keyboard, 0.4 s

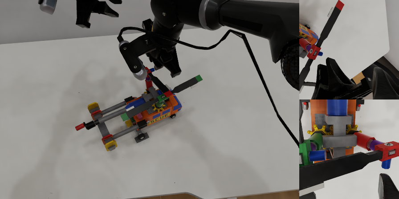R 17 518 418, -10 97 22, -47 -24 85, 18. L -80 392 471, 49 81 32, 22 -47 85, 24. Camera 718, 0 86 51, 100 0 0

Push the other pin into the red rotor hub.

R> d1 f1 x1 L> x1
